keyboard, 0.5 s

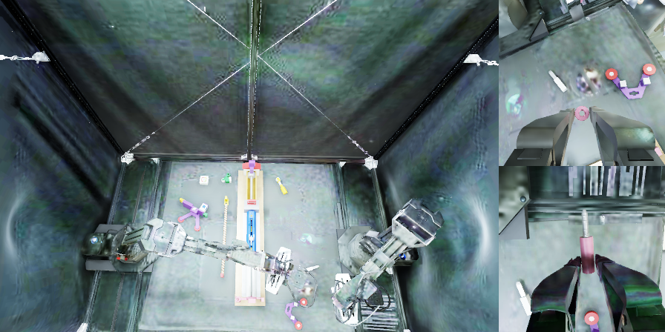R 370 1099 22, 37 93 1, 3 0 -100, 12. L 172 1081 98, 58 81 -14, -39 13 -91, 16. Camera 1216, 2 89 45, 100 -2 0

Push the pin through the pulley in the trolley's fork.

R> d1 r23 w5 e6 l1 x12 L> a5 r6 w4 i4 e5 l2 x16
